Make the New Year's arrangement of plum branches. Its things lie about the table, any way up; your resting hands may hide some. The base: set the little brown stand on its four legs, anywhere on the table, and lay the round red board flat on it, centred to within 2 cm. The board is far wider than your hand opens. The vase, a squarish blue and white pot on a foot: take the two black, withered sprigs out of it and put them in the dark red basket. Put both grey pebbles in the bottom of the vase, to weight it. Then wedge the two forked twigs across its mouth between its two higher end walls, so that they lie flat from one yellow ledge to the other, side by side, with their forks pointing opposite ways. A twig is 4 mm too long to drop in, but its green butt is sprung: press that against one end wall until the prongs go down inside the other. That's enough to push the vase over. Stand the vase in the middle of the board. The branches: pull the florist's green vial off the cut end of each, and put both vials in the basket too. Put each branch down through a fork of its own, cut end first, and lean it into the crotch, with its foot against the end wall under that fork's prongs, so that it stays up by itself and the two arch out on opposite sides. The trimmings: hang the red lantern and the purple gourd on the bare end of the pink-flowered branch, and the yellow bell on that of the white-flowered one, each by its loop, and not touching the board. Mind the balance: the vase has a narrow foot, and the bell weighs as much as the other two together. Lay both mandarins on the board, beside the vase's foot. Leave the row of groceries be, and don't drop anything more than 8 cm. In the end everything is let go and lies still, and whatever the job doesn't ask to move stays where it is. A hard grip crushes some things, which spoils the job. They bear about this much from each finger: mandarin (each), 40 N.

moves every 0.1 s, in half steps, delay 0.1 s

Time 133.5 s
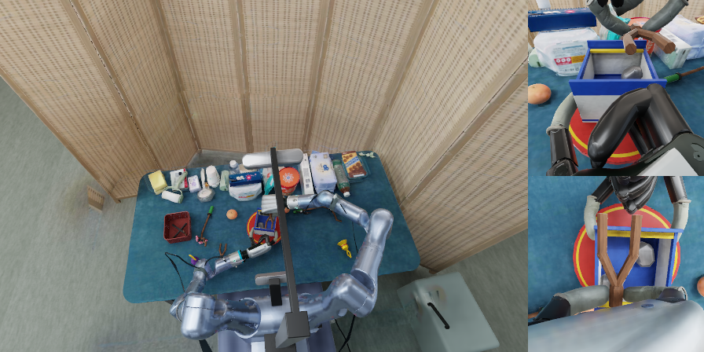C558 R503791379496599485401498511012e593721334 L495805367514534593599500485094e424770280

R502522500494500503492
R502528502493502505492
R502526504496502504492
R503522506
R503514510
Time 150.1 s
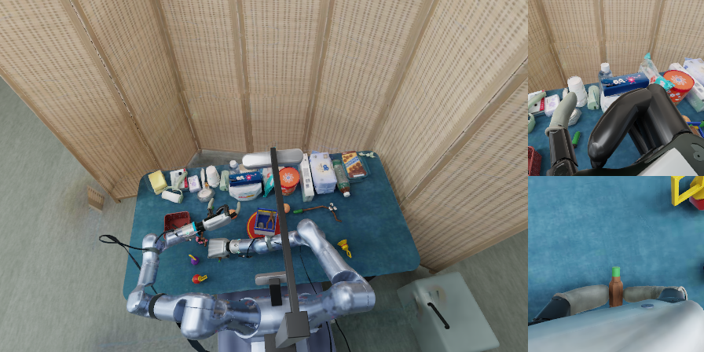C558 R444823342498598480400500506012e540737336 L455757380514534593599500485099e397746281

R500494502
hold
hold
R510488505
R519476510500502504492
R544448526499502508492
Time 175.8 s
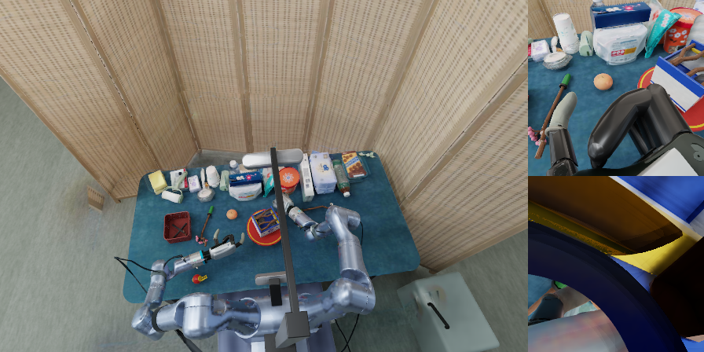C558 R522818405518594529416499555048e567720343 L458792360512550586599500486099e401753269

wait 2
R499484494500498500490
R499468488500496502490
R504434478500488504490
R505408466502482504490
R508394461504478504490
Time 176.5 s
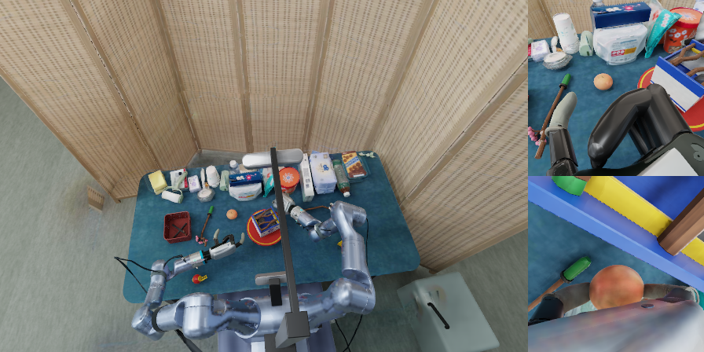C558 R522806400513595530412497548048e572710342 L458792360512550586599500486099e401753269

R505394452500474504490
R504400442500464500490
R503408432502458498490
R496426421502450496490
R488440414502444496490
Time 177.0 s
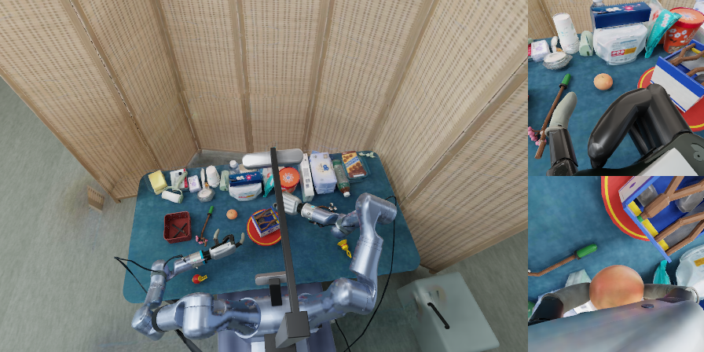C558 R520780383499595531402494516048e583689335 L458792360512550586599500486099e401753269

R481480414507440495490
R470512417508438497490
R463558428502448496490
R463588446502458496490
R468606459500468496490
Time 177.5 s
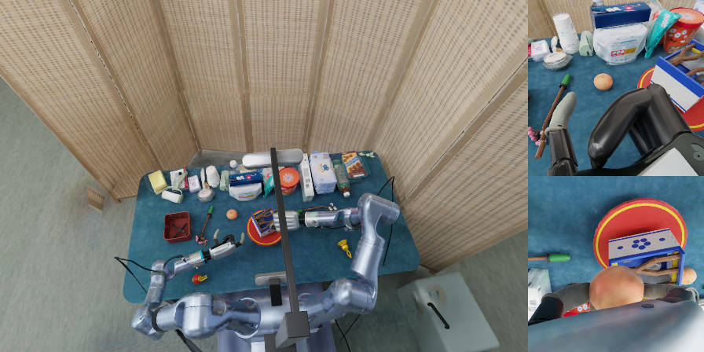C558 R512787365487594532405497468048e582692336 L458792360512550586599500486099e401753269

R471612467500476496490
R482602478500484498490e486594521
R488590483498490498490e491586509
R495564491
R498546496
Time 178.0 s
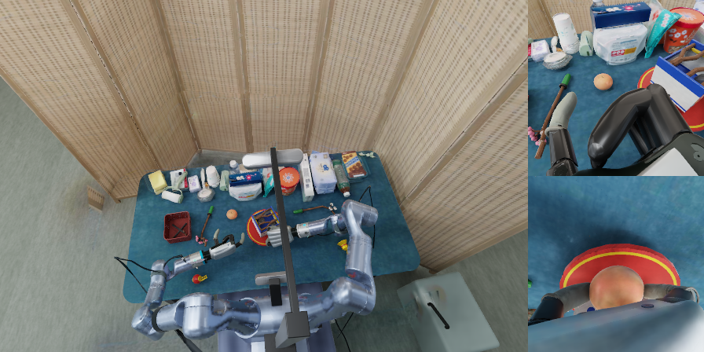C558 R507810360485594530410500456048e577711342 L458792360512550586599500486099e401753269

R500528500
R500516496
R502508496
R502504498
R502502498500500500529
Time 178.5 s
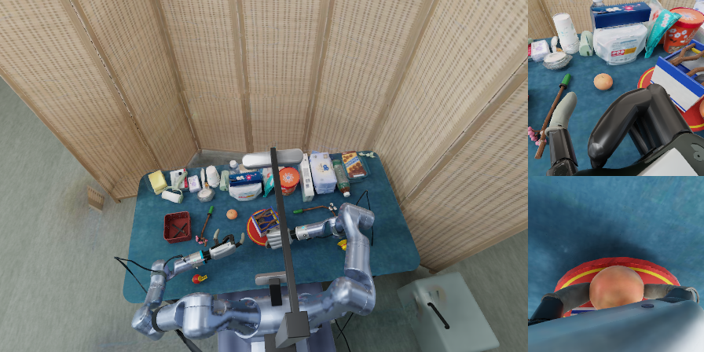C558 R507813360485594530410499456048e577716342 L458792360512550586599500486099e401753269

R502502498500500500529
R502502498500500500524
R502502498500500500506
hold
hold
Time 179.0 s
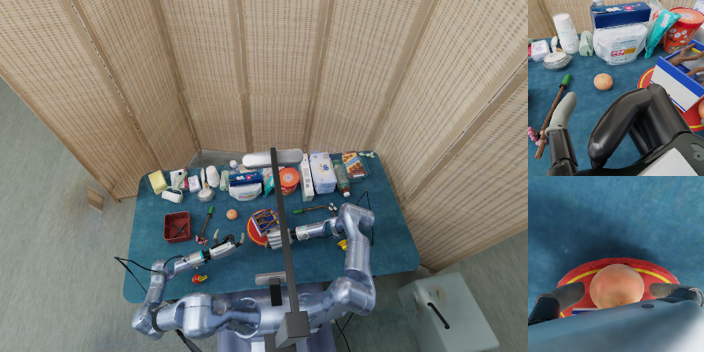C558 R507814360485594530410499456065e577716342 L458792360512550586599500486100e401753269

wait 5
R500492498 L499506508492494497471
R500482498 L499510514487488493471
R502464498 L497518528475478485489
R504452496 L496526540462468478500
R502460500 L495528546458464476500
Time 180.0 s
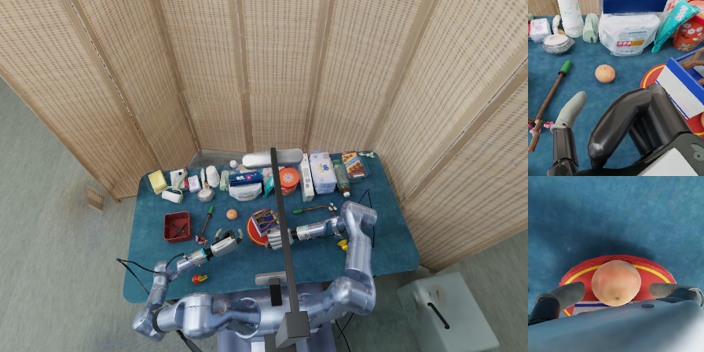C558 R508807358484594530410499455065e578712341 L457796365505565576599489503073e402754268

R502472502 L497530546458464476500
R500484502 L495532550456462476500
R500494504 L497532552456462476500e511514515
R500498504 L497530552456462476500e510512525
L495526554456460476500
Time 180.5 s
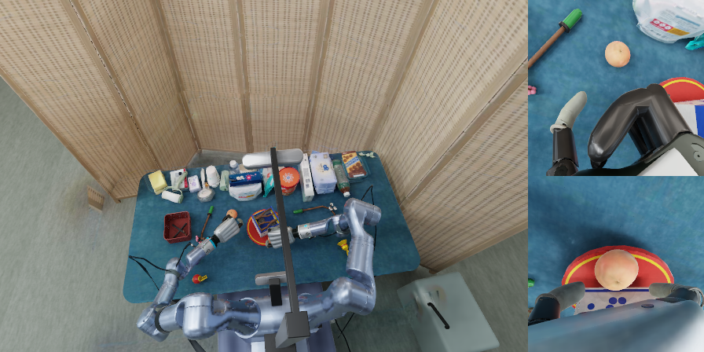C558 R508804358484594530410499456065e579707341 L455805378504591542586476545073e403755272

L495528554456462477500
L495532552456464479500
L491532551456464479500
L489532549456464479500
L485532549458464482500
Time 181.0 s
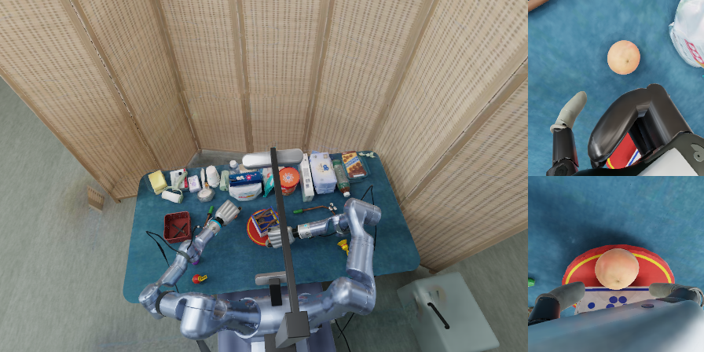C558 R508804358484594530410499456065e579707341 L455813390520598505558485580073e403750290

L485530549460466482500
L486522539471476489500
L481516528482486498500
L489510513492494501500
L489502505
